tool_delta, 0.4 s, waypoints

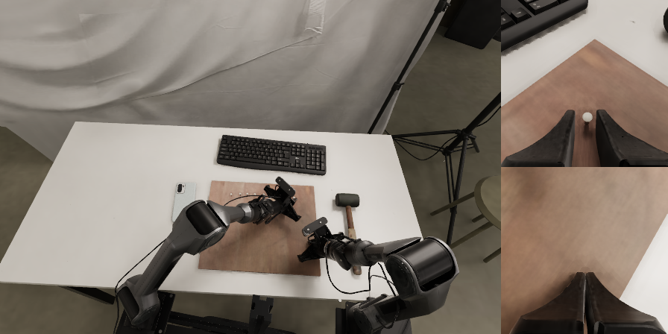R 215 925 316, -22 88 42, 89 -1 46, 0. L 162 923 482, 61 60 52, 64 0 -77, 16. Camera 946, 1 83 56, 100 -1 0

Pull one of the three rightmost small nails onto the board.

R470501502500488501500 L500500500501500500484
